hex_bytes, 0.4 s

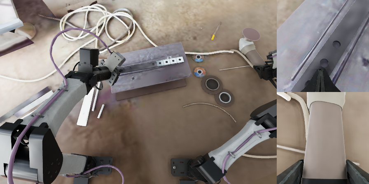R 611 693 369, -15 67 72, 94 -13 32, 50. L -109 606 308, 50 72 48, 70 -1 -72, 0. Camera 732, -3 95 32, 100 3 0

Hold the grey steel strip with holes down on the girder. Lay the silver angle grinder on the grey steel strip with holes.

8968207CD7FD86D7BFE96800800800800800800FFF
